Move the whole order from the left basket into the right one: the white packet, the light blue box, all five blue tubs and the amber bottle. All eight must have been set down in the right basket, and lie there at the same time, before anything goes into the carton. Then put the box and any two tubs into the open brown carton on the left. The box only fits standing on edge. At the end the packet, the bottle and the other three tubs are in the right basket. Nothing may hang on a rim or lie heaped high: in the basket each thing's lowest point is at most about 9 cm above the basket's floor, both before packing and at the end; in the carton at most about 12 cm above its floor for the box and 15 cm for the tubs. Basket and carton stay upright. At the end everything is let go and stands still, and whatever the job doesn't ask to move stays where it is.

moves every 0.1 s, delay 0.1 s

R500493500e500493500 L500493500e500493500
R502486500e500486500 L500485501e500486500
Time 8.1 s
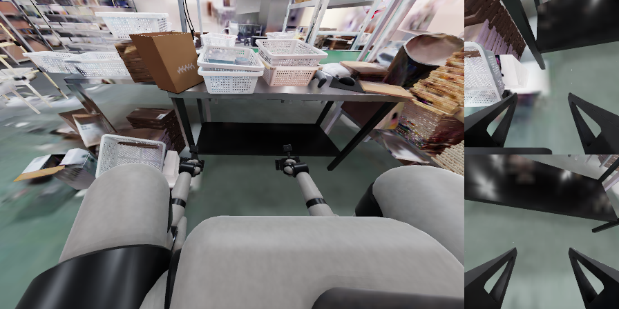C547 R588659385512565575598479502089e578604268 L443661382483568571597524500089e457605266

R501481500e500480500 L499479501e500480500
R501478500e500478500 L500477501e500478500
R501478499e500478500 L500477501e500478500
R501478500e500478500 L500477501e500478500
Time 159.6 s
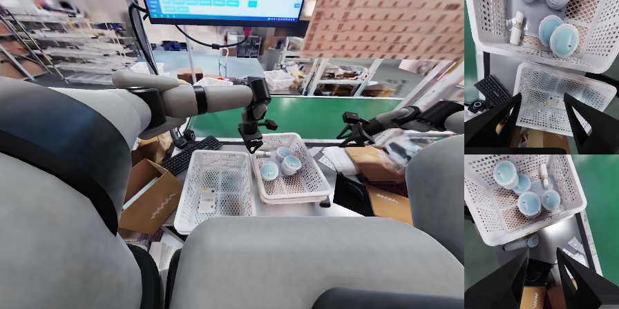C546 R618593359461588526531486594047e618523260 L513597357508599508530506405072e453529308

L500500500500500500504
L505496490498501499504
L488494498500497500504
L494499505501498501504
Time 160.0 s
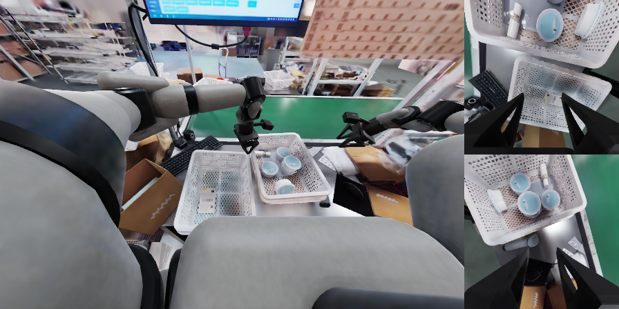C546 R618593359461588526532486594047e618523260 L513598356508599507530505405063e450529306

L499499501500500500504
L500499500500500500504
L500499500500500500504
L501499500500500500504
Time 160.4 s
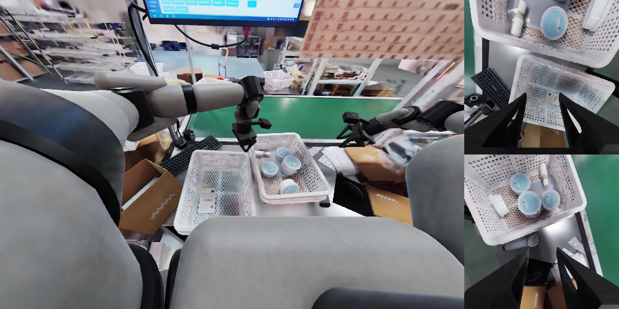C546 R618593359461588526532486594047e618523260 L513598356508599508530505405054e449529306

L501499500500500500504
L500499500500500500504
L500499500500500500504
L500499500500500500504
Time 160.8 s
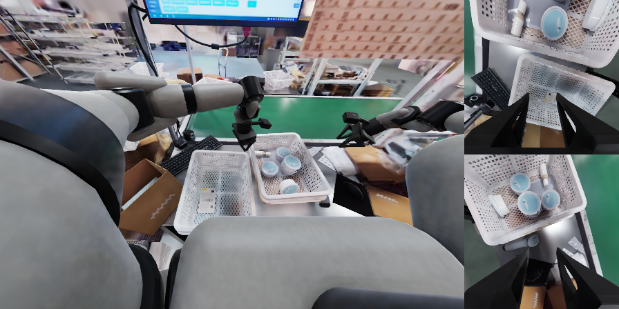C546 R618593359461588526532486594047e618523260 L513598356508599508530505405045e449529306

L500499500500500500504
L500499500500500500504
L500499500500500500504
L500499500500500500504
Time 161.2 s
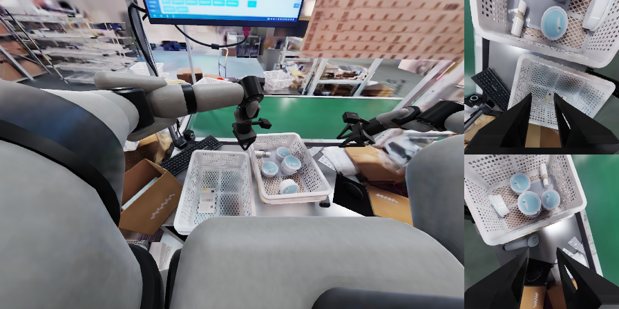C546 R618593359461588526532486594047e618523260 L513598356508599508530505405036e449529306

L500499500500500500504
L500499500500500500504
L500499500500500500504
L500499500500500500504
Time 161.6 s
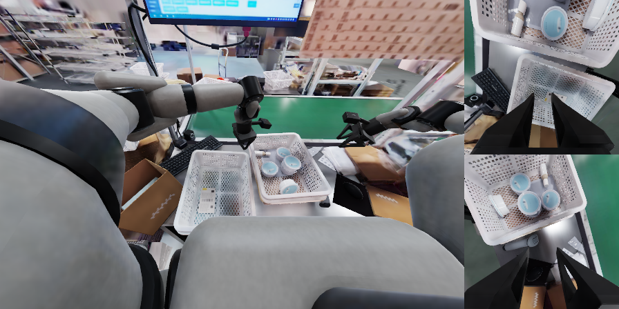C546 R618593359461588526532486594047e618523260 L513598356508599508530505405027e449529306

L500499500500500500504
L500499500500500500504
L500499500500500500504
L500499500500500500504
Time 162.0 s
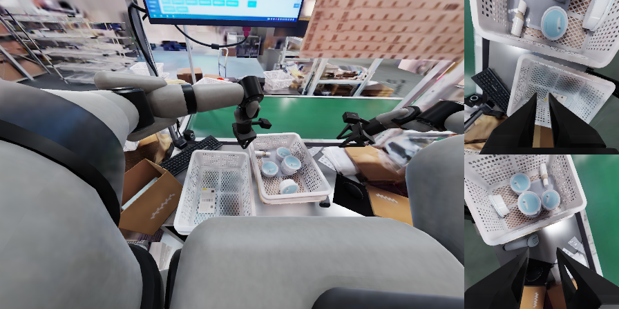C546 R618593359461588526532486594047e618523260 L513598356508599508530505405018e449529306

L500499500500500500504
L500499500500500500504
L500499500500500500504
L500499500500500500504
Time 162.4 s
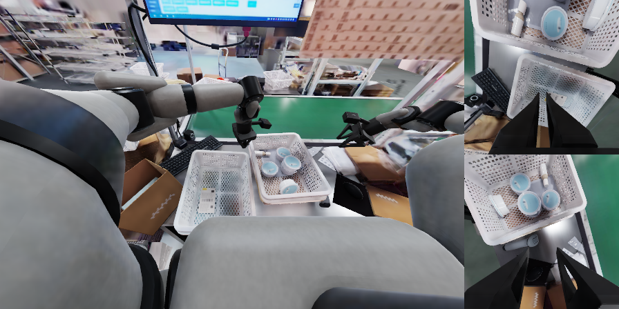C546 R618593359461588526532486594047e618523260 L513598356508599508530505405009e449529306

L500499500500500500504
L500499500500500500504
L500499500500500500504
L500500500500500500504
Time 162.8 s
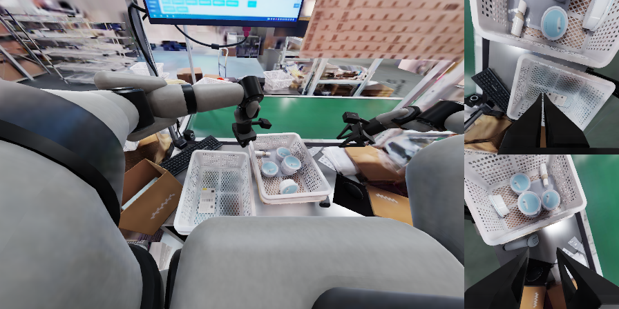C546 R618593359461588526532486594047e618523260 L513598356508599508530505405000e449529306

L500500500500500500504
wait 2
L509501497499501499540
L517503494498502498540
L534507488496505495540
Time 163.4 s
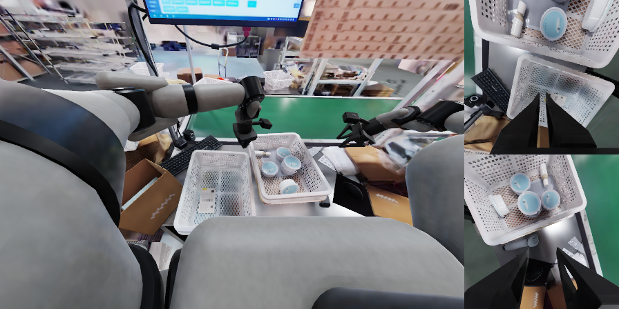C546 R618593359461588526532486594047e618523260 L516598356509599507529505404030e452529307

L544512482494506494534e523506508
L555515478492507493521e531508509
L560515477493508493509
L564515477493508491500
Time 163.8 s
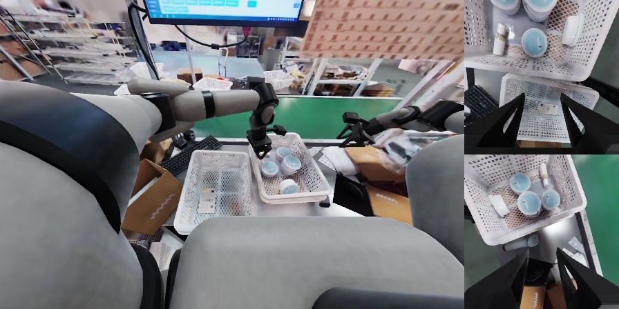C546 R618593359461588526532486594047e618523260 L535603348517599498520494402062e462534310

L562520474492507491500
L554527476493506493500
L549532477494505495500e536518500
L536533480496503497500e530516498
